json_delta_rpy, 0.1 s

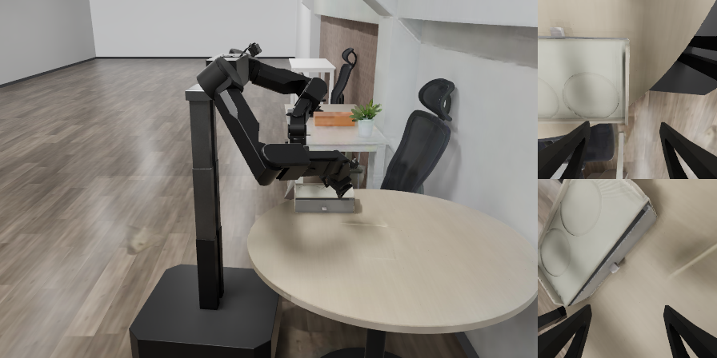R 530 -110 134, -4 50 -86, 69 -61 -39, 69. L 373 39 165, 0 0 -100, -100 -8 0, 69. Base. Camera 488 -1817 799, -11 93 -34, 99 12 0

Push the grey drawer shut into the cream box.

{"right": {"grip": 0.70}, "left": {"position": {"x": -0.9, "y": -1.1, "z": 0.4}, "rotation": {"roll": -0.1, "pitch": 0.0, "yaw": -0.2}, "grip": 0.70}}
